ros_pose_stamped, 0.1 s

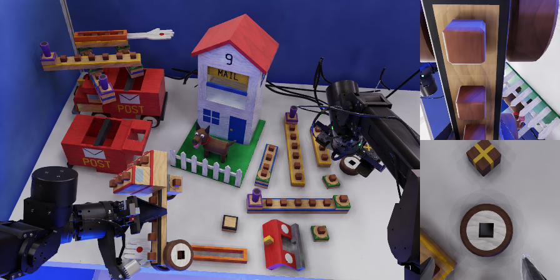R 549 -358 57, 32 -36 -88, -77 -64 -2, 65. L 363 67 125, 35 -85 -39, 33 51 -79, 31. Camera 8 -6 701, 68 -4 -73, -2 -100 3
right_pose: {position: {x: 0.5494, y: -0.3579, z: 0.0572}, orientation: {x: 0.875, y: -0.414, z: 0.230, w: 0.097}}
right_gripper: {position: 0.0649}
left_pose: {position: {x: 0.3632, y: 0.0675, z: 0.1245}, orientation: {x: 0.055, y: 0.833, z: -0.493, w: 0.246}}
left_gripper: {position: 0.0312}

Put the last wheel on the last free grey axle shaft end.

right_pose: {position: {x: 0.5475, y: -0.3625, z: 0.0580}, orientation: {x: 0.873, y: -0.415, z: 0.232, w: 0.110}}
left_pose: {position: {x: 0.3633, y: 0.0674, z: 0.1247}, orientation: {x: 0.056, y: 0.833, z: -0.493, w: 0.246}}
left_gripper: {position: 0.0000}
